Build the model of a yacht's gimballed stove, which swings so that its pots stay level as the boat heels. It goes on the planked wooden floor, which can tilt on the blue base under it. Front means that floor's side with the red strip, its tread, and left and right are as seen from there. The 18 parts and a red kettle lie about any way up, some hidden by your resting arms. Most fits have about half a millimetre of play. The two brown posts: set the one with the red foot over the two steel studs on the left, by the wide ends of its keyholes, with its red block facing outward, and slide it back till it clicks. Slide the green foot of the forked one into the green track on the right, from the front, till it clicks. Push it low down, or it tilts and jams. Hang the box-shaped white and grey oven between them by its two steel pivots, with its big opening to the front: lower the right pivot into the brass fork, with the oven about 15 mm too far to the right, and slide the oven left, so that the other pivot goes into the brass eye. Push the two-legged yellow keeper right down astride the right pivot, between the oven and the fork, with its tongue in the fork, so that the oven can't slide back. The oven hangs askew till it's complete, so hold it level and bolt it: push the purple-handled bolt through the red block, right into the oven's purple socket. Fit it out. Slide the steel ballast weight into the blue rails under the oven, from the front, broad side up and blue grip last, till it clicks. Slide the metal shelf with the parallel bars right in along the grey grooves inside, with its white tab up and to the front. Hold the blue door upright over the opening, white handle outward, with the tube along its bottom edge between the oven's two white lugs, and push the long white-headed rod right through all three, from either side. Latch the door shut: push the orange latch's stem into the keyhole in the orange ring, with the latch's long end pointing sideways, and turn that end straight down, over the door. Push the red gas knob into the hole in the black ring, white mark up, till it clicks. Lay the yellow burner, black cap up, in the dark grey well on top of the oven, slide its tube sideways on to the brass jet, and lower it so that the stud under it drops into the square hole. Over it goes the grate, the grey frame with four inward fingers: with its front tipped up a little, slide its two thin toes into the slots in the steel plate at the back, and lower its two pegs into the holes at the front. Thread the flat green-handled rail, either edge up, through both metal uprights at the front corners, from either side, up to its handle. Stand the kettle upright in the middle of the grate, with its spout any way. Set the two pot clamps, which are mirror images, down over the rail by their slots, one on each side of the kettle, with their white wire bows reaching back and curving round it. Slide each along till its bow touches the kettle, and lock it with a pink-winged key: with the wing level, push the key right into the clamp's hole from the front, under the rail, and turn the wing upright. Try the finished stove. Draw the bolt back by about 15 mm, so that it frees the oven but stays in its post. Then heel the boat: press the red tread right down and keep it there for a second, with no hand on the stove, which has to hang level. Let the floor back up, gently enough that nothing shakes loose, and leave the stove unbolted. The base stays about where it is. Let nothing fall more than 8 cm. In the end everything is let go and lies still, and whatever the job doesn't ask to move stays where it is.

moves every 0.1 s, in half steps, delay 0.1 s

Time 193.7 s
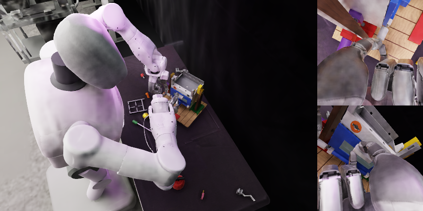C556 R522728428528504596509400502013e504677312 L508746443570567473432550447000e445635468

R500500500500500500486 L502500496
R500500500500500500495 L502500496
R500500500500500500495
R500500500500500500495
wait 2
L504500496
L507498493
L507498491
